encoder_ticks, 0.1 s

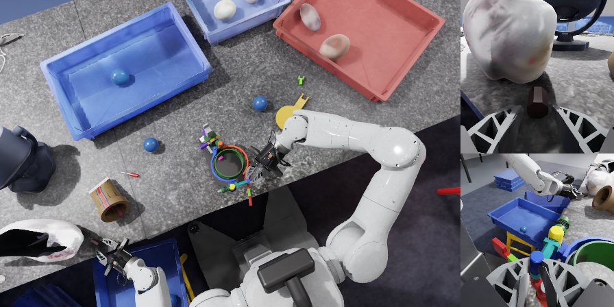R joints 31 -45 -60 -102 74 -28 54, 319 -64 195, -31 79 -53, 92 38 4, 13. L joints 127 -45 -94 -94 -55 -21 34, 342 570 15, 76 60 -26, 62 -79 1, 31. Camera 191 77 1257, 22 -10 -97, -41 -91 0
2402,1535,1365,893,2887,1729,2659,13,3488,1539,978,982,1425,1814,2434,31

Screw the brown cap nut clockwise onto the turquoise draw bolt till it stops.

2402,1535,1365,893,2887,1729,2659,0,3479,1541,981,989,1422,1818,2432,31
